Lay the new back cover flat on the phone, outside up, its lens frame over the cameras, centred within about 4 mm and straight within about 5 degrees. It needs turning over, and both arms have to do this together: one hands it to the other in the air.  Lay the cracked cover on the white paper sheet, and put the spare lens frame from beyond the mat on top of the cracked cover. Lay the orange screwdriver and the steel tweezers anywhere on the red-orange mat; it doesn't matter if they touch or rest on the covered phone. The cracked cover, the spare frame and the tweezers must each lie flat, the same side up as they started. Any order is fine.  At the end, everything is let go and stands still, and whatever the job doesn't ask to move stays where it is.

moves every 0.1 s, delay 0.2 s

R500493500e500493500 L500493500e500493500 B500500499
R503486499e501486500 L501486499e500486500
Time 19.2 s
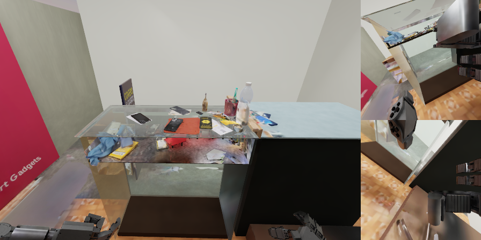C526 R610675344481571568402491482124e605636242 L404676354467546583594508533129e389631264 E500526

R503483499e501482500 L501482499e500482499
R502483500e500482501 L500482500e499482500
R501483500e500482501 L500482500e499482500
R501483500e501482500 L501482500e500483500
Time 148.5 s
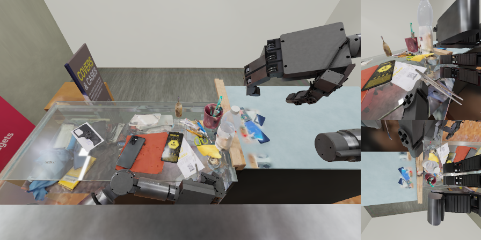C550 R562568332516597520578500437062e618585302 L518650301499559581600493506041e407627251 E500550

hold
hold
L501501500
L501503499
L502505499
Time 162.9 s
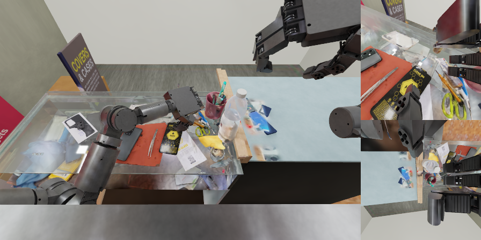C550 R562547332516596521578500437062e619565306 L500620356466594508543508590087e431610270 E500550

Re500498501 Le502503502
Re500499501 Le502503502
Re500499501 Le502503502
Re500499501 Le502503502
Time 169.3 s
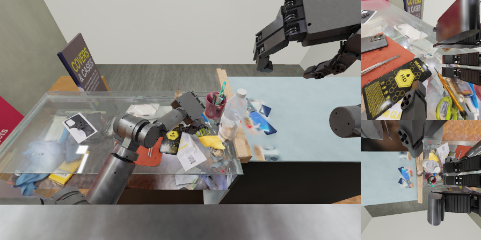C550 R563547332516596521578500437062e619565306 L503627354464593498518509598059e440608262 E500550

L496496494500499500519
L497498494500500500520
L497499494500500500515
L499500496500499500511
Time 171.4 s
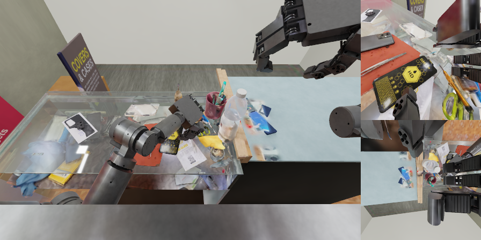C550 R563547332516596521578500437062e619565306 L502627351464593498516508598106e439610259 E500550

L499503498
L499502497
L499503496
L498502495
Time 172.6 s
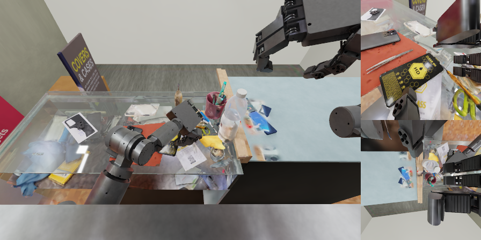C550 R563547332516596521578500437062e619565306 L499629345463593497516509598108e438613253 E500550

L499501498
hold
hold
hold
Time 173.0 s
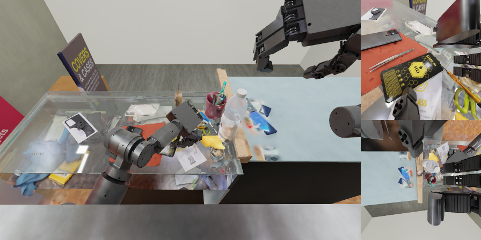C550 R563547332516596521578500437062e619565306 L499629344463593497516509598108e438613253 E500550

L501502505499503498491
L502504510499505496491
L503503510500502498492
L505502508500500500489
L505502507500499500492
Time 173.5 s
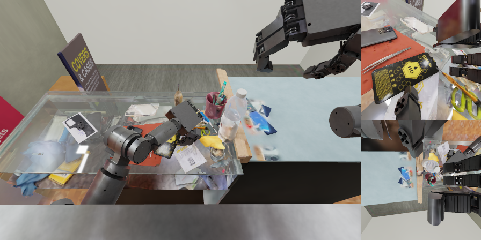C550 R563547332516596521578500437062e619565306 L501630346467594497520510597091e435614256 E500550

L505502507499499500490
L505503507499499500490
L505503506500499500489
L504504506500499501490
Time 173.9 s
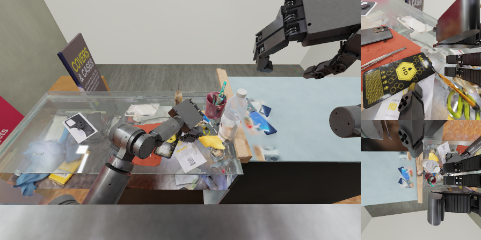C550 R563547332516596521578500437062e619565306 L503631349466594496519511598067e437612258 E500550

L504504507500499500490
L503504506502500499494
L503504505504500499491
L502504506505501499494
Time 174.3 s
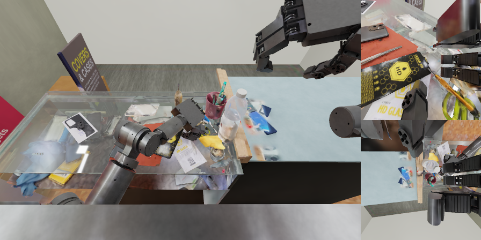C550 R563547332516596521578500437062e619565306 L504633351466594496518510598044e439611259 E500550

L502504506506502499493
L501503504504501500500
hold
hold
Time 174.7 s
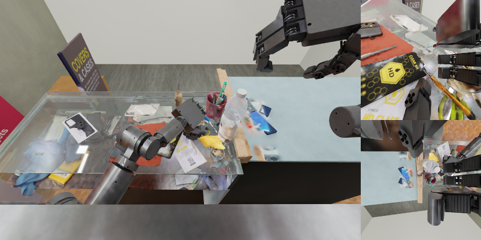C550 R563547332516596521578500437062e619565306 L505634354468595504519503598029e436612259 E500550

hold
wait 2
L501501500
L501501500500499500500
L502501499500498500500
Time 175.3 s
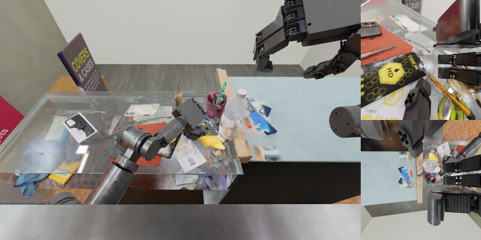C550 R563547332516596521578500437062e619565306 L506634354468595504520502598029e436612259 E500550

L503500499500497500500
L503500500
L503501500500498500500
L502502501502499499496
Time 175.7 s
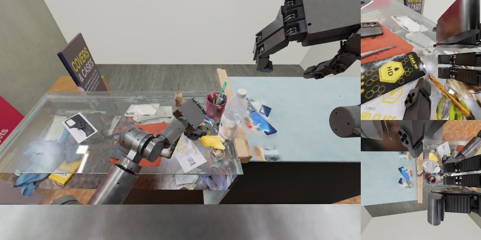C550 R563547332516596521578500437062e619565306 L506634354467594504517502599029e439611257 E500550

L502502503504501499500
L501502504504502499496
L501503503504502499500
L501503502504501500500e498504495
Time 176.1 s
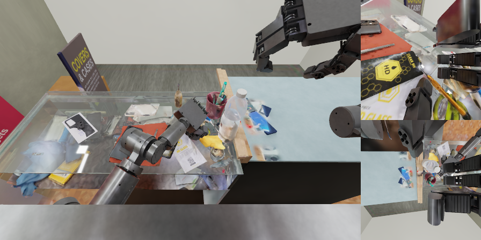C550 R563547332516596521578500437062e619565306 L507634355468595507517498599023e439611256 E500550

L501502501504501500500e500503493
L502502500503501499493
L501502500502500499493
L501502501501500500496
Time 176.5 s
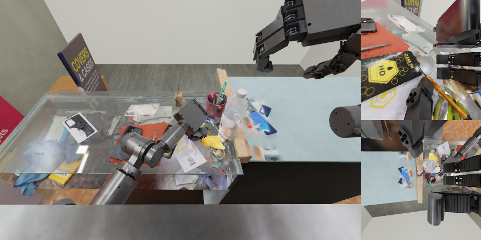C550 R563547332516596521578500437062e619565306 L508634356469594514519492598016e437613256 E500550

L501502501501500500500
L501501500501500500509
L501501500500500500507
hold
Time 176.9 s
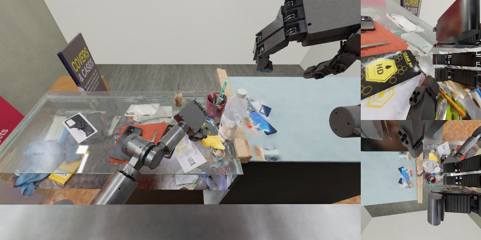C550 R563547332516596521578500437062e619565306 L508635356470594515519490598002e436613255 E500550

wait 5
L500500500
L500499500
L500497500
L500496500
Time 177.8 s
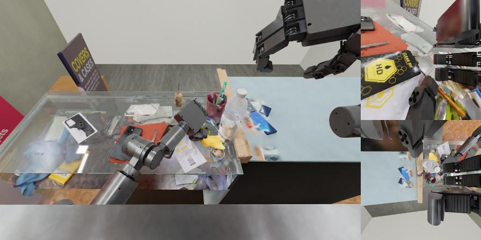C550 R563547332516596521578500437062e619565306 L508635356470594516519490598005e436613255 E500550

L500495500
L500495500
L500496500
L500498500
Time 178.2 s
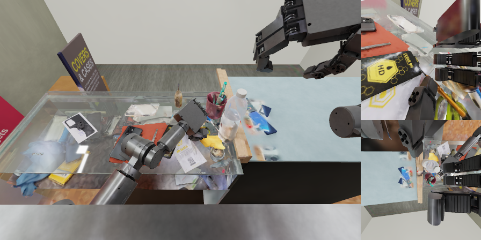C550 R563547332516596521578500437062e619565306 L508634356469594515519491598006e436613255 E500550

hold
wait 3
L500500499499500499500
L500500499498499498500
L499500498497497497509
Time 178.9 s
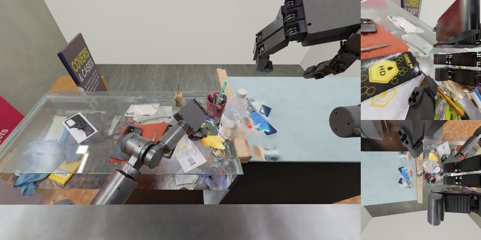C550 R563547332516596521578500437062e619565306 L508633356470594514519491598006e437613255 E500550

L499500496495495496509
L499501494493494495511
L499500494492494494509
L499501494493495495510
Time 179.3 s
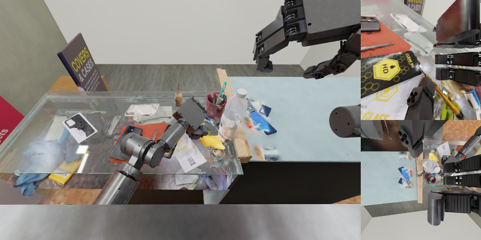C550 R563547332516596521578500437062e619565306 L507632355473596508514495599016e441612252 E500550

L499502495494495495507
L499504497495496496505
L500505498497498498500
L500505499
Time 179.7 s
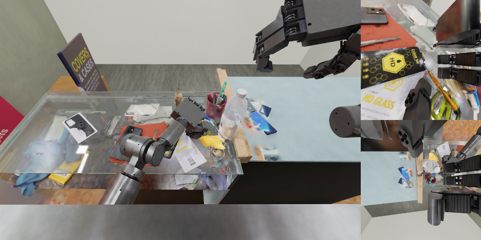C550 R563547332516596521578500437062e619565306 L507633353480598497506504600028e446609248 E500550

L500506499
L500504499
hold
L500502502501500500496
